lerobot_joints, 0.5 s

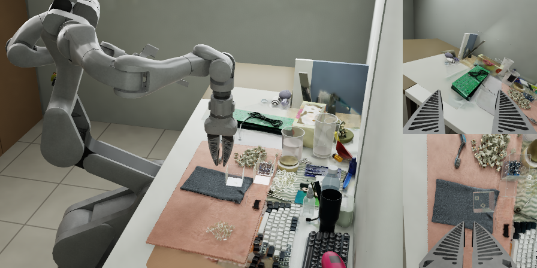R joints 19 -66 -95 -117 8 -65 77, 326 -290 114, 0 0 -100, 97 -25 0, 17. L joints 142 -17 -8 -167 -17 32 -11, 207 250 165, 92 -2 -39, 12 -94 32, 119. Base. Camera 218 -1868 1071, 2 88 -48, 100 -3 0
{"right_j1.pos": 18.8, "right_j2.pos": -66.5, "right_j3.pos": -94.8, "right_j4.pos": -117.3, "right_j5.pos": 8.4, "right_j6.pos": -65.2, "right_j7.pos": 77.3, "right_grip.pos": 14, "left_j1.pos": 142.1, "left_j2.pos": -17.4, "left_j3.pos": -8.4, "left_j4.pos": -167.2, "left_j5.pos": -16.7, "left_j6.pos": 31.8, "left_j7.pos": -11.2, "left_grip.pos": 99, "forward.pos": 0.0, "left.pos": 0.0, "turn_left.pos": 0.0}

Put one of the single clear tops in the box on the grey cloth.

{"right_j1.pos": 18.8, "right_j2.pos": -66.5, "right_j3.pos": -94.9, "right_j4.pos": -117.3, "right_j5.pos": 8.3, "right_j6.pos": -65.2, "right_j7.pos": 77.3, "right_grip.pos": 14, "left_j1.pos": 142.1, "left_j2.pos": -17.4, "left_j3.pos": -8.4, "left_j4.pos": -167.2, "left_j5.pos": -16.7, "left_j6.pos": 31.7, "left_j7.pos": -11.2, "left_grip.pos": 99, "forward.pos": 24.9, "left.pos": 0.7, "turn_left.pos": 1.0}
